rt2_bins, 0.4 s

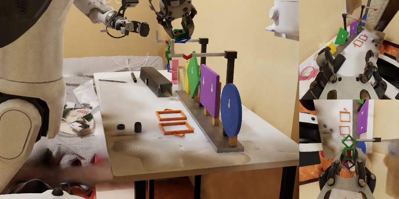R 390 -159 331, 20 55 -81, 97 1 24, 32. L 323 399 273, 61 -76 -23, -78 -63 2, 99. Camera 215 -1115 445, 10 95 -29, 99 -10 0

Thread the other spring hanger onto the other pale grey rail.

0 122 133 127 123 126 131 255 128 128 128 128 128 128 42
